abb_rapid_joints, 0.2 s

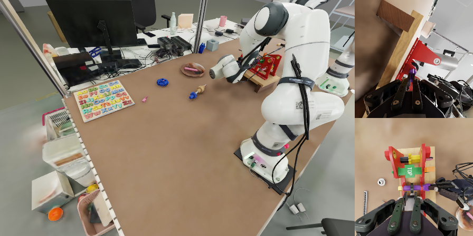R joints 3 21 44 -102 -15 115 -118, 445 -93 220, -7 -2 -100, 14 99 -3, 25. L joints -34 44 6 -110 -111 98 35, 456 -7 125, -13 -99 -2, 48 -8 87, 9. Camera 4 1086 669, 47 -45 -76, -62 -78 7
T_ROB_R: MoveAbsJ [3.3,20.5,44.4,-101.7,-14.9,114.6,-118.1], vmax, fine, tool0;
T_ROB_R: g_MoveTo 25.2;
T_ROB_L: MoveAbsJ [-34.5,43.6,6.3,-110.4,-110.8,97.5,35.1], vmax, fine, tool0;
T_ROB_L: g_MoveTo 8.8;

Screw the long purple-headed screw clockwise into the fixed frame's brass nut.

T_ROB_R: g_MoveTo 24.6;
T_ROB_L: MoveAbsJ [-36.8,44.0,8.5,-110.6,-112.9,96.7,69.6], vmax, fine, tool0;
T_ROB_L: g_MoveTo 0.5;
